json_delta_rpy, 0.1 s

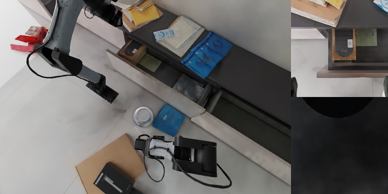R -79 -170 84, 11 -22 -97, 86 51 -2, 76. L 268 370 461, 48 0 -88, 1 -100 0, 98. Camera -103 -79 959, 26 18 -95, 57 -82 0

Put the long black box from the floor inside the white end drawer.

{"right": {"position": {"x": 2.8, "y": 9.4, "z": 9.5}, "rotation": {"roll": 1.1, "pitch": 1.0, "yaw": -3.7}, "grip": 0.67}}
